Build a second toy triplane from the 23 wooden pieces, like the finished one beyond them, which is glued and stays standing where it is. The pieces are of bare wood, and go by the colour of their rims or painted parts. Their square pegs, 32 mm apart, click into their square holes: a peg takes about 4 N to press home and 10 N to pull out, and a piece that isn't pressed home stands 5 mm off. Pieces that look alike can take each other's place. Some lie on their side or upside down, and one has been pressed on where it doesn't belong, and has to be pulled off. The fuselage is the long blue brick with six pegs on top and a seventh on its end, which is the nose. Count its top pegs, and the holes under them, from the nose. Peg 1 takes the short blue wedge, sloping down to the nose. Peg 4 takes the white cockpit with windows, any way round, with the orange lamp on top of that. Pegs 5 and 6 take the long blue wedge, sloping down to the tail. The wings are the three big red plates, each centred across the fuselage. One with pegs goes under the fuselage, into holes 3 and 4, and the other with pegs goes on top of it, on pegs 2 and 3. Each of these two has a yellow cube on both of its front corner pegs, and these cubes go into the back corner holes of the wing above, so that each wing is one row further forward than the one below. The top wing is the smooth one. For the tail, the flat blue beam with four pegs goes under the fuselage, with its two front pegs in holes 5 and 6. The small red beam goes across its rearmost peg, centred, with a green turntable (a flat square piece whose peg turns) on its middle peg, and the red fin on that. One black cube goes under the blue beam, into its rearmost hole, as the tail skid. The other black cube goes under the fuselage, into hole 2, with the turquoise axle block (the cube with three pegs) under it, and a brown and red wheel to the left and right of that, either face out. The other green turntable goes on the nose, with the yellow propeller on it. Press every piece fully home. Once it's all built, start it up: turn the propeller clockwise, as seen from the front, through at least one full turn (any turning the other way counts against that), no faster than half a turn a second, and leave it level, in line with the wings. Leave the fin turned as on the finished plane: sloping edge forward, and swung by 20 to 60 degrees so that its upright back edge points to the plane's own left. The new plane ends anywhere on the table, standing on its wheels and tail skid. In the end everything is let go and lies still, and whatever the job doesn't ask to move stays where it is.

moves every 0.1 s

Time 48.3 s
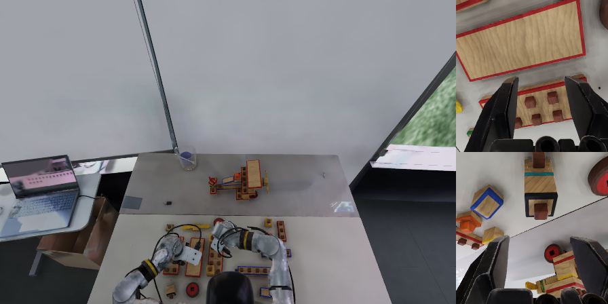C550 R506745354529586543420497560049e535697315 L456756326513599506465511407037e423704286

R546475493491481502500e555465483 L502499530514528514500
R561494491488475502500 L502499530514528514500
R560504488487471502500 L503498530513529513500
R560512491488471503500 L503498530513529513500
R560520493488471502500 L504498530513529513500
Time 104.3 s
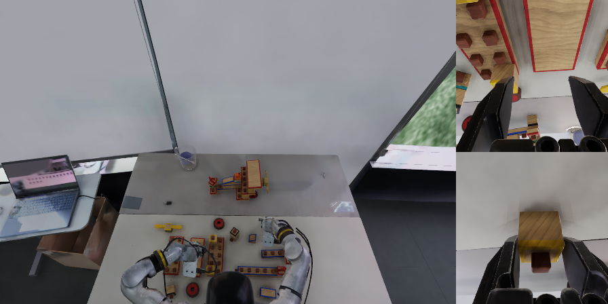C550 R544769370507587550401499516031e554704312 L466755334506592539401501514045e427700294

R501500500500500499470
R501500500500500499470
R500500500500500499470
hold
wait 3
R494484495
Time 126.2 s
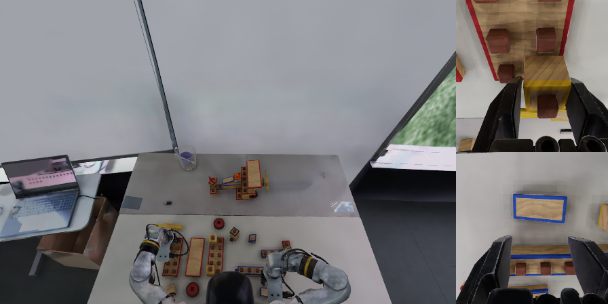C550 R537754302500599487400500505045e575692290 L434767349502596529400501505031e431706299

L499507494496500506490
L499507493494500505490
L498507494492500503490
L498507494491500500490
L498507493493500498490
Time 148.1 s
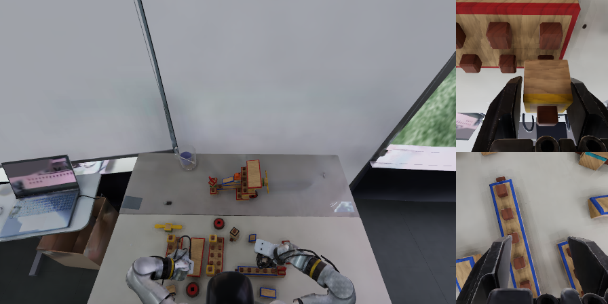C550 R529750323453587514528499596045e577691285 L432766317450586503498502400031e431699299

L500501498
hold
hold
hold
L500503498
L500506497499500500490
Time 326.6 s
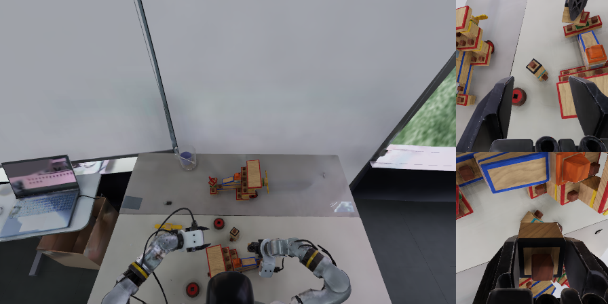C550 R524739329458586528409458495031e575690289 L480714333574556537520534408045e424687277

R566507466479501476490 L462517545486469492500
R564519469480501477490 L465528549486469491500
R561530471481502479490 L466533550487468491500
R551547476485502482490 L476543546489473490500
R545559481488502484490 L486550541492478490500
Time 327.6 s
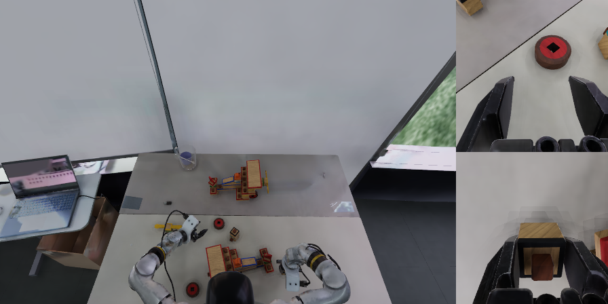C550 R556769317498600501400498506031e576696289 L471758362560553560571498430045e431705299

R505515497 L494507515504494498500
R504508496 L493495508503497499500
R504506495 L497498503
R504505494 L497498502
R504505494
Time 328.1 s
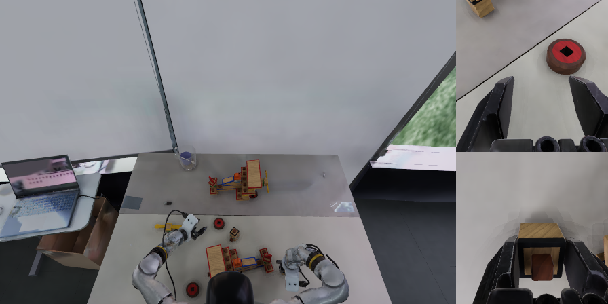C550 R556771318498600502400498506031e576697290 L470759365559550563573500432045e433708300

R503504494
R503504494
R502503495
R502502497
R501502498
R501502498
R501501498
R501501498
R501501498
R501502498
R501501498
R501501498
R501501498
R501502498
R501501498500500500515
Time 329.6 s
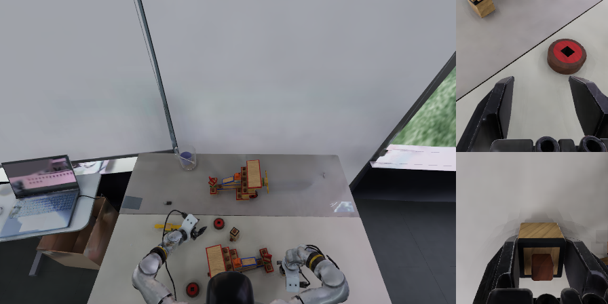C550 R557771317499600501400499506031e576697290 L469758365559550564574500432045e433708300

R501501498500500499515
R501501498499500499513
hold
hold
hold
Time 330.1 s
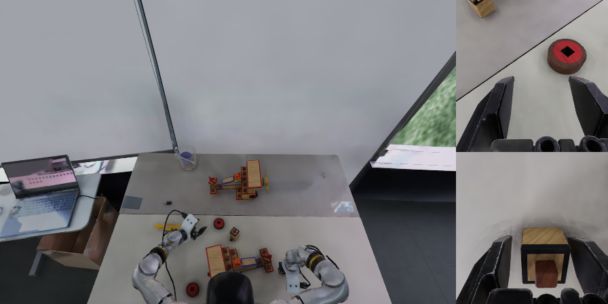C550 R558772316500600500400500506045e576697290 L469758365559550564574500432045e433708300

hold
R498487502501500501505
R498475502501500501505
R497454501
R496440499
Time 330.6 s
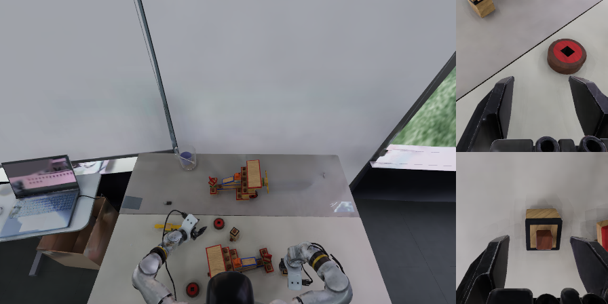C550 R558761317501600502400501507049e576693288 L469759365559550564574500432045e433708300

R487434498496505505500
R479436498493511507500
R468456499488520511500
R463474499485526514500
R460490500484530515500
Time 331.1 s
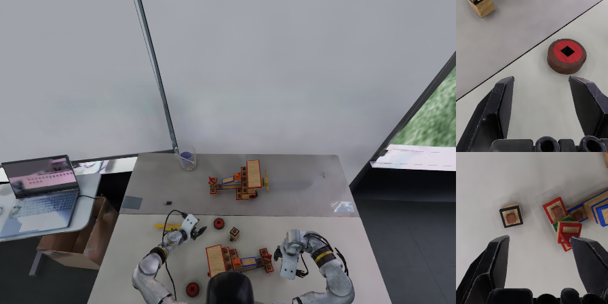C550 R547740318489599491405492530049e575688287 L469759365559550564574500432045e433708300

R460495503485532514500
R459498504485532514500
R459498506485532514500
R458498506486531514500
R458498506486531514500
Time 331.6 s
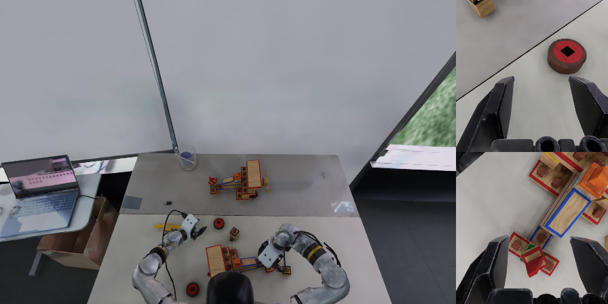C550 R532739318466592480428488568049e573688291 L469759365559550564574500432045e433708300

R459499506486531513500
R459500507486531513500
R461513507487531513500
R462526507487530512500
R474547504490521508500
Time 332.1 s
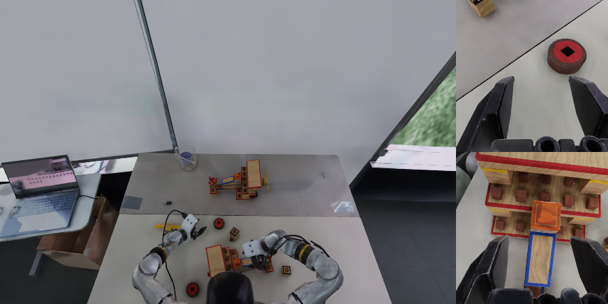C550 R513746319440578483471498596049e570690296 L469759365559550564574500432045e433708300

R485560504495512505500
R495541505500505502500
R499516507504501500500
R500500505504500500500
R499499502
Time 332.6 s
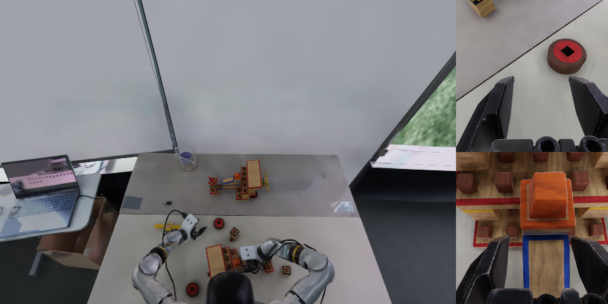C550 R511759320436576485479501598049e568697302 L469759365559550564574500432045e433708300

R499498502
R499499502
R499499502
hold
hold
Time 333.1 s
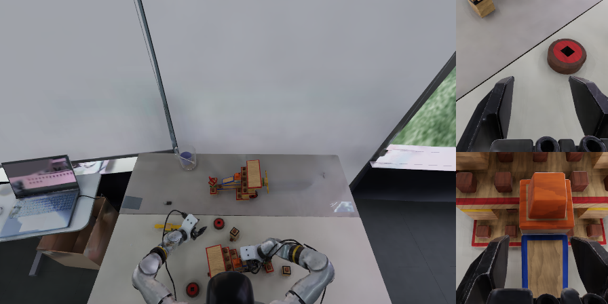C550 R511759320437576486478500598049e568697302 L469759365559550564574500432045e433708300

hold
R496503500
R493506500
R493508500
R495509499
R496509499
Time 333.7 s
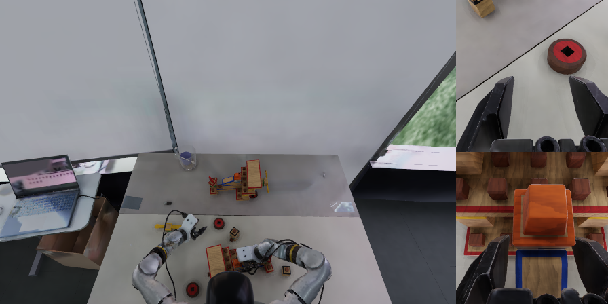C550 R508761320436576486477499597049e566698304 L469759365559550564574500432045e433708300

R497507499
R498507499
R497508499
R498507498
R500504499
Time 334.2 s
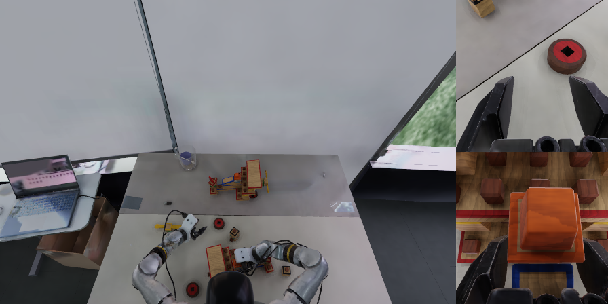C550 R506763320436576486477499597049e565700305 L469759365559550564574500432045e433708300

R501502499
R501502499499500500460
R501502499499500500460
R501502499499500500464
R501502500500501500470
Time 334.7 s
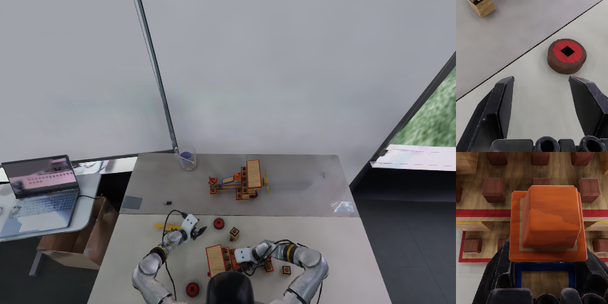C550 R506763320436576485477500597031e565700305 L469759365559550564574500432045e433708300

R501502500500501500470
R501502500500501500470
R501501500
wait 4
R501487501 L504500495500506499500
R501474502500503500490 L507500491501513498500
R502461505500506500490 L508500489502516498500
R496451504499506504490 L510499490503517498500
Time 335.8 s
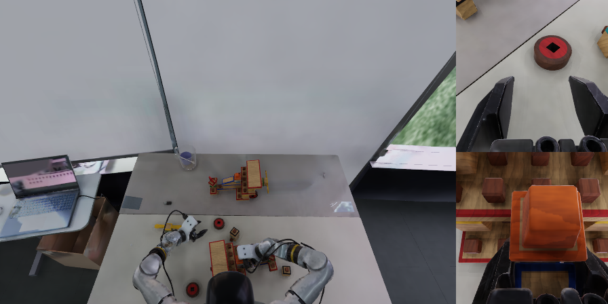C550 R509757322438578491485499599031e567695302 L471759362568548555564498423045e433710300

R493458502499504505490 L508497493503513499500
R497461507499509504490 L507498492503514499500
R500459511499513503490 L508498489503516498500
R499467509500510503490 L507499492502512498500
R499475510500511504490 L506498493502512498500
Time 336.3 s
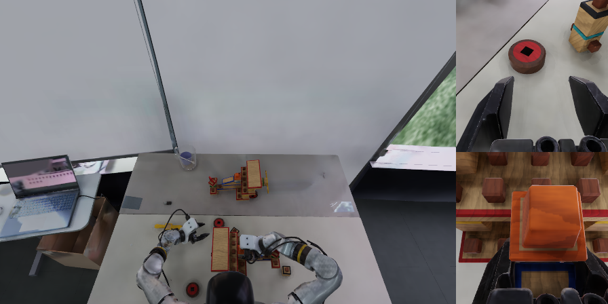C550 R511744326437578501502500600031e570689296 L474759358579545541547498412045e435713301

R501481512500514504490 L508498490502515498500
R504480519502518504490 L507499493502512499500
R503483521502519503490 L501498498502505500500
R503487520502519503490
R504487521502519504490
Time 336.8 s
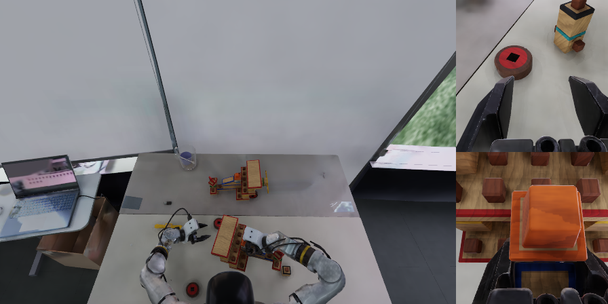C550 R515742333441578519531501595031e571688294 L476758356584543533537499407045e436715302

R504489522503519504490
R504490523503520504490
R503495521503518504490
R500499518502515504490
R498500516503511504490
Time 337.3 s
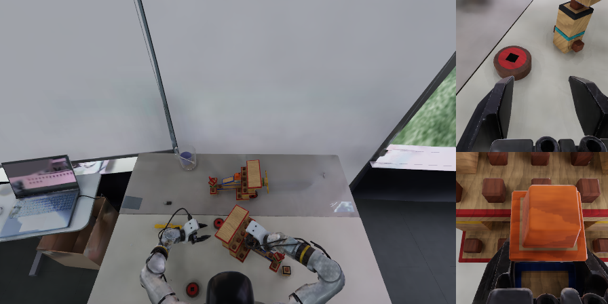C550 R519745340449579535556500583031e571688295 L476758356584543533537499407045e436715302

R496495513503507504490
R494494511504503504490
R492495508503501504490
R492496508503500504490
R492496508503500504490
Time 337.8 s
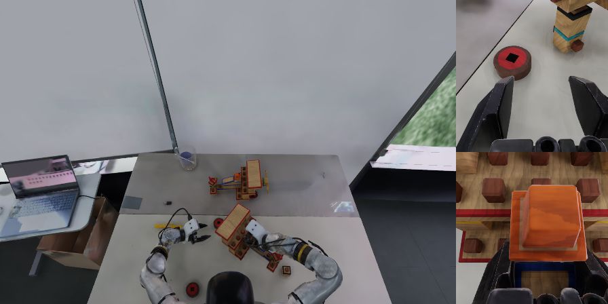C550 R519748342450578538561500580031e570690297 L476758356584543533537499407045e436715302

R494498507503501503490
R494500506502501502490
R496498505
R497497503
R499498501
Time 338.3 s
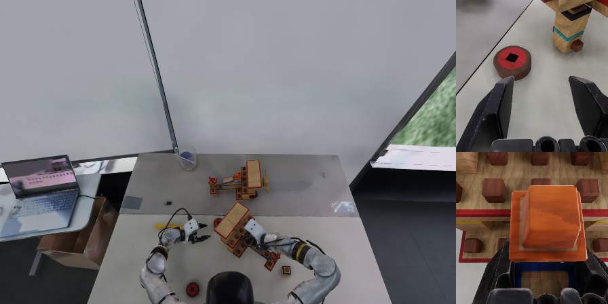C550 R517748344449576541561499579031e569691298 L476758356584543533537499407045e436715302

R498498501
R498497501
R499497501
R499497501
R499498501
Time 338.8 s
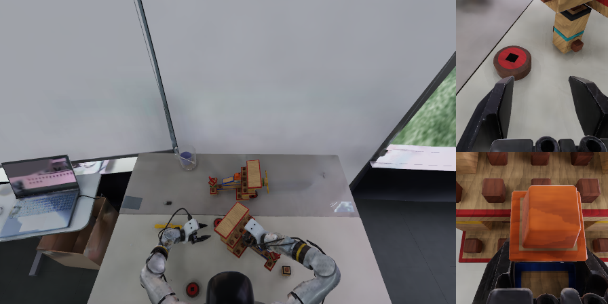C550 R517748344449576540562500579031e569691298 L476758356584543533537499407045e436715302

R499498501
R499498501
R499498501
R499498501
R499498500
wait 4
R498496503501498501490
R498494506502497501490
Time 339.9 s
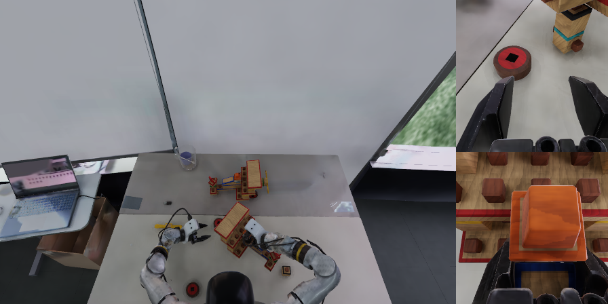C550 R517748344449576539561500579031e569690298 L476758356584543533537499407045e436715302

R498496507502497501490
R498498506502498501490
R498498504
R498498503
R498498502
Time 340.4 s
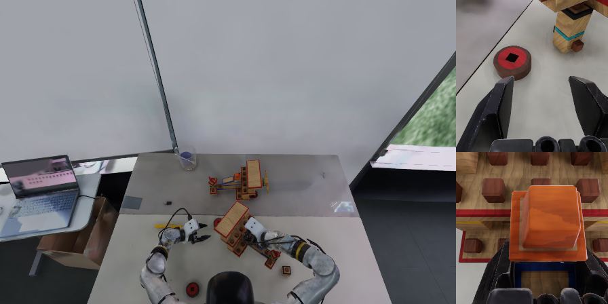C550 R517748345448576539560500580031e569691298 L476758356584543533537499407045e436715302

R498498502
R498498502
R498498502
R499498502
R499499501
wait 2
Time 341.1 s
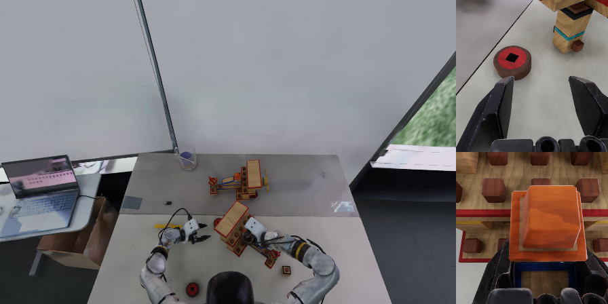C550 R517748345447576539560500580031e569691299 L476758356584543533537499407045e436715302

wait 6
R499500498501501500490
R499501497
R499501498
hold
R501501500
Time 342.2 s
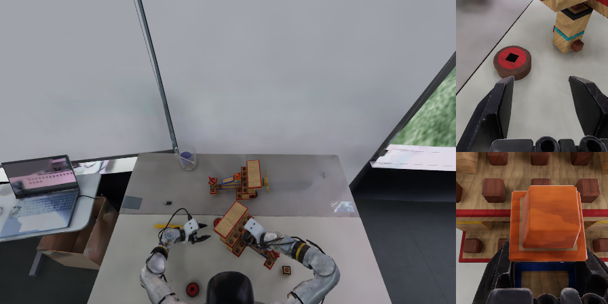C550 R516748345447575540560499580031e569691298 L476758356584543533537499407045e436715302

R501502500
R501503500
R501503500
R501503500
R501503499499500499490
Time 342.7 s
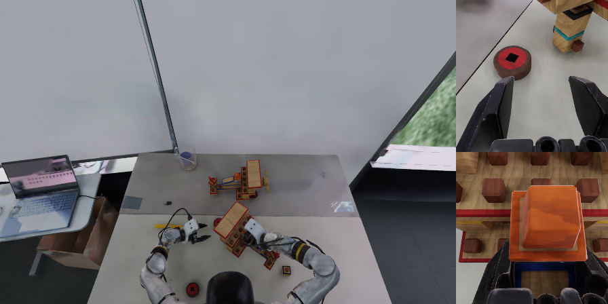C550 R517749345447575540560500580031e569691298 L476758356584543533537499407045e436715302

R502503498
R502504498
R502504498
R503504498
R503504498
R502504498
R502504498
R503504498
R502503498
R502503498
R502503498
R502503498
R502503499
R501502499
R501502499
R501502499
R501502499
R501502499
R501502499
R501502499
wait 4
R500500500
R499499501501500501490
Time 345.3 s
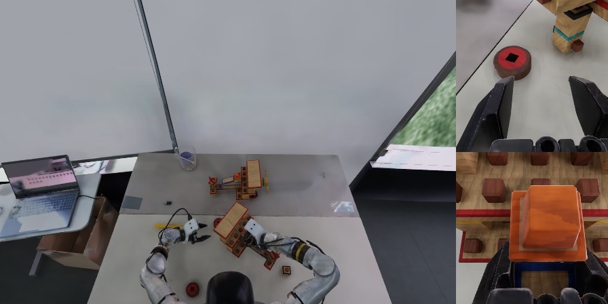C550 R517749344447575540560499580031e569691298 L476758356584543533537499407045e436715302

R499497501
R499496500
R500494501
R500492502500500500490
R500494502
R499496503
R498496503
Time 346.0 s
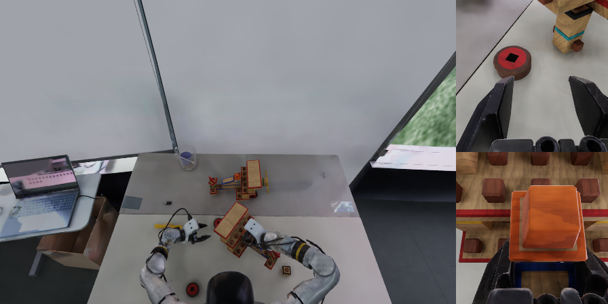C550 R517748344448576539559499580031e569691298 L476758356584543533537499407045e436715302

R498496502
R499496502
R496493503502501503490
R496493503502501503490
R496493503502500503490
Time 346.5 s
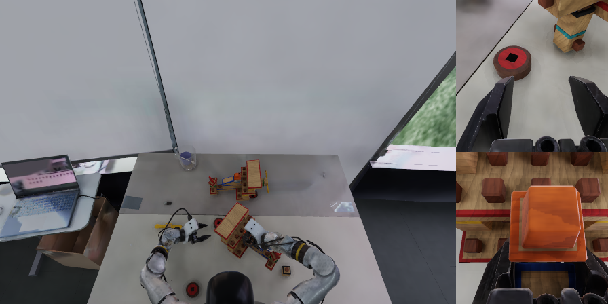C550 R518749344449577539560499580031e569691298 L476758356584543533537499407045e436715302

R496493503502500502490
R496494503
R497494503
R497495503
R498496502
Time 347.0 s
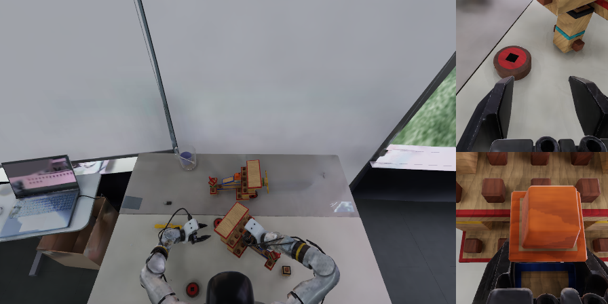C550 R517749344449576539561500580031e569691298 L476758356584543533537499407045e436715302

R499497502
R499498501
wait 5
R500499500
R500498501499501501490
hold
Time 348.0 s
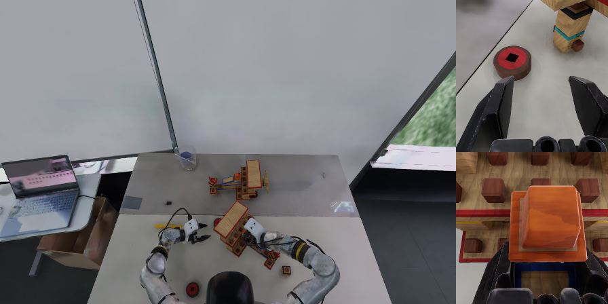C550 R517748345448575540561500579031e569691298 L476758356584543533537499407045e436715302

hold
hold
hold
hold
hold
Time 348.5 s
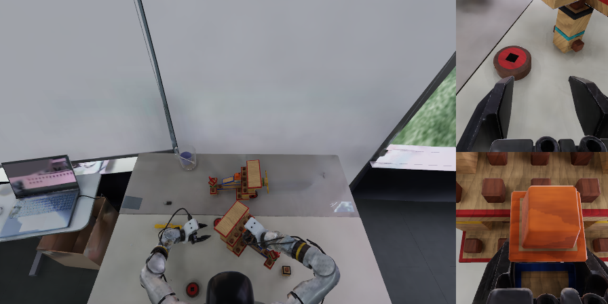C550 R517748345448575540561500579031e569691298 L476758356584543533537499407045e436715302

hold
hold
R500501499500499499490
R500502498
R500502499
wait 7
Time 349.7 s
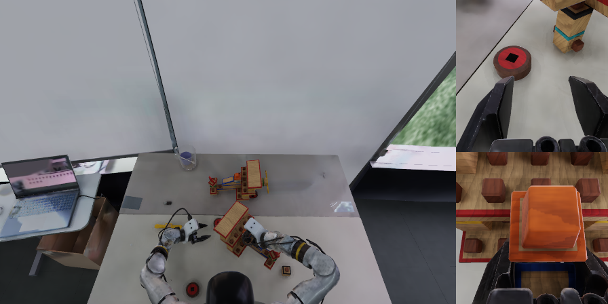C550 R517748345448576540561500580031e569691298 L476758356584543533537499407045e436715302

hold
R501502499
R501502499
R501503499
R501503499
R501502500
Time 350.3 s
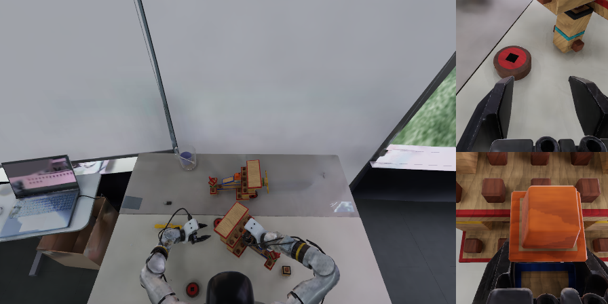C550 R517749344448576539560500580031e569691298 L476758356584543533537499407045e436715302

R500502500
R501503500
R501503499
R502503499
R502502499499500500490
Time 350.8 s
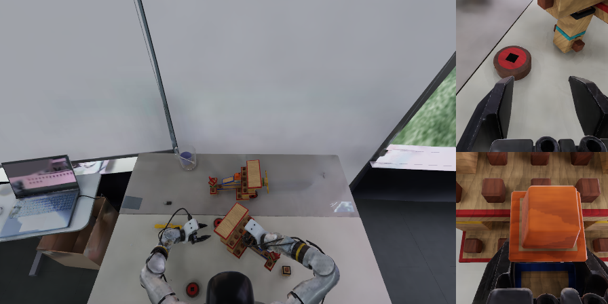C550 R517750344448576539560500580031e569691298 L476758356584543533537499407045e436715302

R502502499
R502501500
hold
R501501499
R501501499
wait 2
R502505498499501499490
R502509496
R502512494497501498490
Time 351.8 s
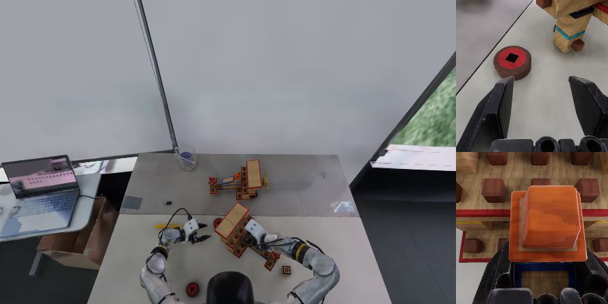C550 R517750344448576540561500579031e569692298 L476758356584543533537499407045e436715302

R502515491496501498490
R503513492496501498490
R504511492496500498490
R503509494497500498490
R503509494497500498490
R500501498499500500490
R497494501501499501490
R498494501
